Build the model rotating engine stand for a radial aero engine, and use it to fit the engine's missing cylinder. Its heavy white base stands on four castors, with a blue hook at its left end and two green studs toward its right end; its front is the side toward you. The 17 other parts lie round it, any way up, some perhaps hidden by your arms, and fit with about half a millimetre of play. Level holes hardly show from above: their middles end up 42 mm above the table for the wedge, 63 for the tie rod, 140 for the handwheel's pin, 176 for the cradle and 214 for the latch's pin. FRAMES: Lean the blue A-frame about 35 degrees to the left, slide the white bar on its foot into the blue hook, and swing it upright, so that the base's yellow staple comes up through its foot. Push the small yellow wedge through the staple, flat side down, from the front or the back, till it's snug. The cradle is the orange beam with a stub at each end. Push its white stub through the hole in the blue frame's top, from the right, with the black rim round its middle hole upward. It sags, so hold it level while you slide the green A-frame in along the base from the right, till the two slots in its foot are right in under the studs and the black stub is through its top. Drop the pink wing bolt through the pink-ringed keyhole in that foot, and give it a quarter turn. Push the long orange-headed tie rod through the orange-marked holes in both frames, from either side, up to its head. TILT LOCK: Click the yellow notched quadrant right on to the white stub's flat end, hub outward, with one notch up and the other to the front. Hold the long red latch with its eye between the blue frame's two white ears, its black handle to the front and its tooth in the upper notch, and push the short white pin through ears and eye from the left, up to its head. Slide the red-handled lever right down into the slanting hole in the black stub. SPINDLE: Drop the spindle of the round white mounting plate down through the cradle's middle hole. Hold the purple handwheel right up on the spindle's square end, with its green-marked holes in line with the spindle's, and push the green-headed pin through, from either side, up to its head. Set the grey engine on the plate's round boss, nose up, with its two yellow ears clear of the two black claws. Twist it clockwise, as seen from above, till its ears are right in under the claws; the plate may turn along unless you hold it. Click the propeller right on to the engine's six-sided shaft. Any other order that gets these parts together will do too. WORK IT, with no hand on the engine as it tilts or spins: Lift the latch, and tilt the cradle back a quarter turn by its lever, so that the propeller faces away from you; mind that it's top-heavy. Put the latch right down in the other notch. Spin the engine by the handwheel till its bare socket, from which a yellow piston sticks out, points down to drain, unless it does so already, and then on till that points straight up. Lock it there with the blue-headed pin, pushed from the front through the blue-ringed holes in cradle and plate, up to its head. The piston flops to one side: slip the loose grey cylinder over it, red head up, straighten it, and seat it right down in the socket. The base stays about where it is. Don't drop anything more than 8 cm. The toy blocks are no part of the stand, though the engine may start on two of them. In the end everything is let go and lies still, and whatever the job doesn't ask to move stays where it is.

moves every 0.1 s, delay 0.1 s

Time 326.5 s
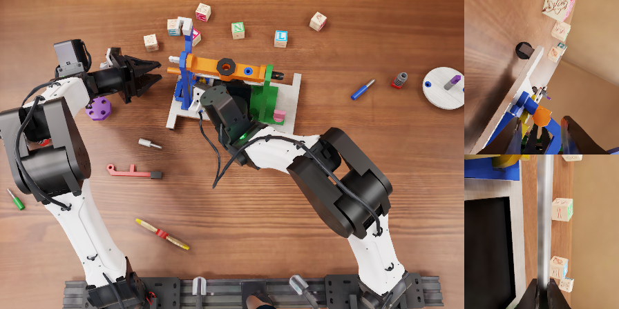C573 R503707363505544590508410544007 L457705367584531544508412547029

R513501498
R513501498
R511501498
R510501498
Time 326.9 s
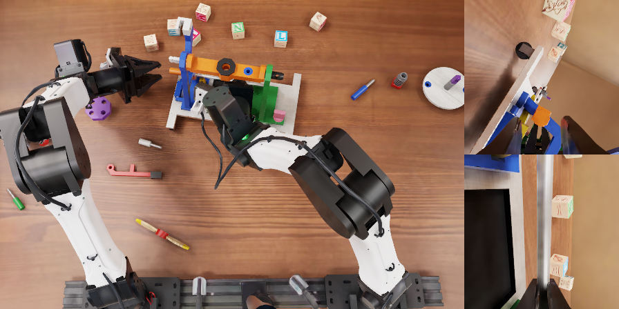C573 R504707363505544590508410544007 L457705367584531544508412547029

R510501498
R510500499
R509500499
R507501499
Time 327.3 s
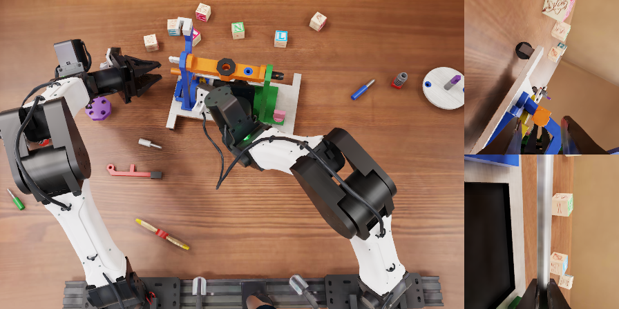C573 R505706362505544590507410544007 L457705367584531544508412547029

R505501500
R503501500
R502501500
hold
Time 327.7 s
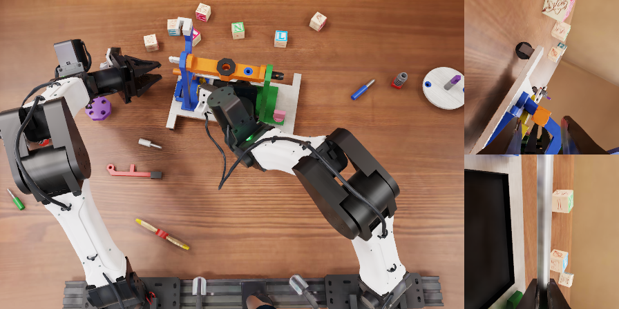C573 R506707362505544590507410544007 L457705367584531544508412547029

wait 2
R501501500500500500514
R501501500500500500511
R500500500500500500508
R498498501
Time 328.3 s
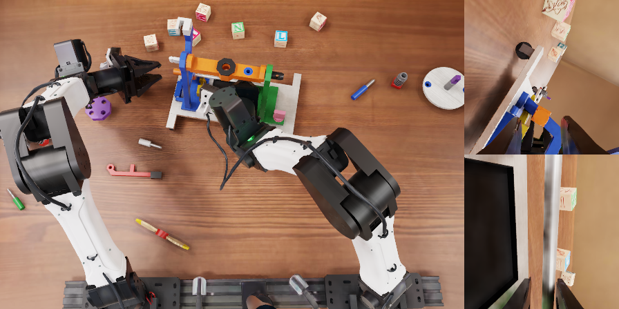C573 R507707362505545589507411545018 L457705367584531544508412547029

R497497501
R497497501
R497497501
R496497500
R494494493
R493491486
R495491486
R495491483
R498493483
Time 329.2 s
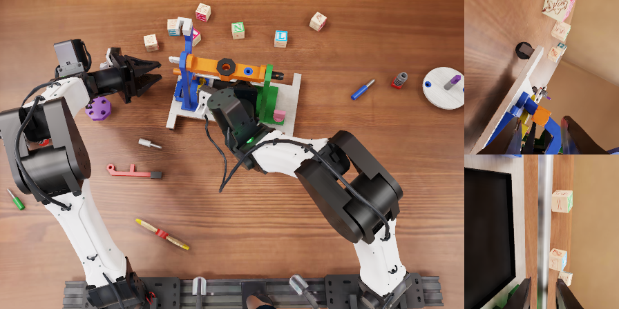C573 R506705360504544590506410544018 L457705367584531544508412547029

R499495483
R499495484
R500495486
R500496486
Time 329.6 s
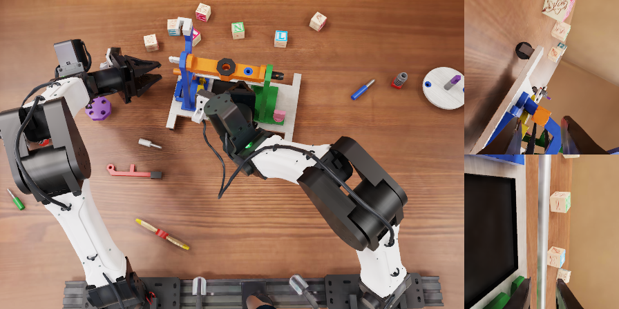C573 R505703357504544590506410544018 L457705367584531544508412547029

R500496486
R500496486
R500497489
R501498491
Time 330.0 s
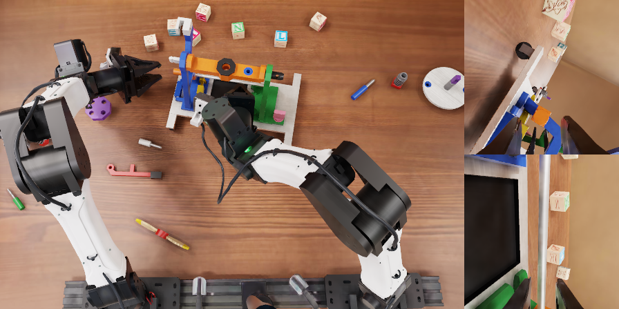C573 R504702354504544590506410544018 L457705367584531544508412547029

R502500493
R502500493
R502500493
R501499493
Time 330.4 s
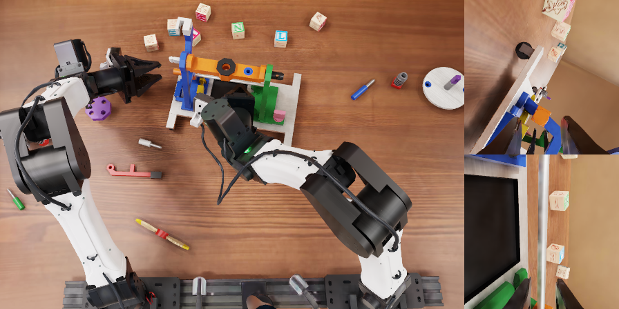C573 R505702354504544589506410544018 L457705367584531544508412547029

R501499495
R501499497
hold
hold
